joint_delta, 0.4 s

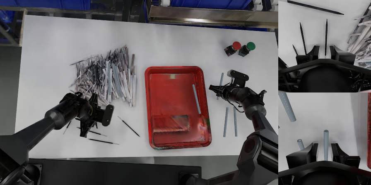R joints -22 116 -65 8 26 -17, 393 -447 18, 34 -7 -94, 22 97 1, 26. L joints -37 104 -52 -18 42 78, 226 90 21, -6 -20 -98, 99 -16 -3, 24. Camera 149 23 863, 23 -12 -97, 7 -99 14

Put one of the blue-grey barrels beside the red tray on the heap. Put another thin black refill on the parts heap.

R501509517505472493499 L496508530486450519499
